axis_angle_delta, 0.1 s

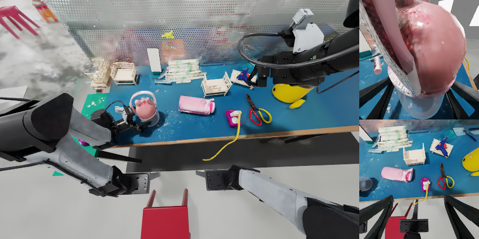R 280 -272 324, 49 0 -87, -1 -100 0, 98. L 310 157 68, 50 -86 -12, -86 -51 4, 91. Camera 52 -4 554, 42 -3 -91, -4 -100 1

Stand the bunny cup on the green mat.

left position: 1.0 2.1 4.1; rotation: 0.01 -0.20 0.98 8.5; gripper: 8.5
